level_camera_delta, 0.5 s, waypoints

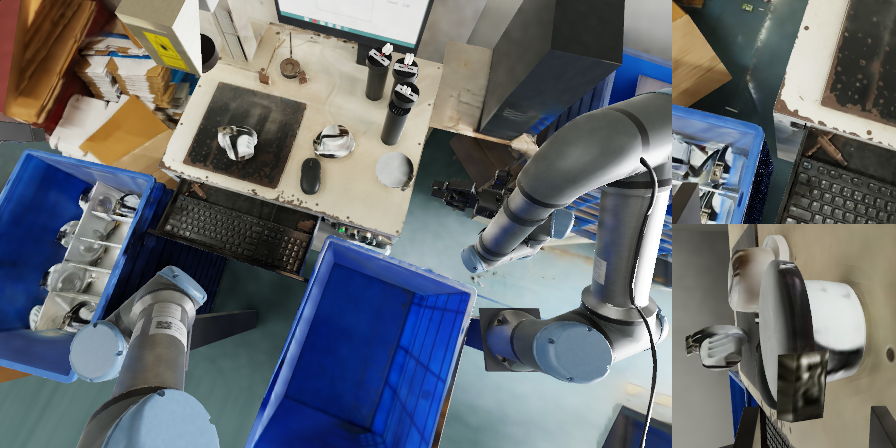R 280 792 302, -87 28 41, 25 96 -12, 49. L -537 452 267, 1 89 45, 100 -1 0, 87. Camera 868, 0 97 24, 100 0 0

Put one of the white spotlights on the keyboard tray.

R434520532510500523499
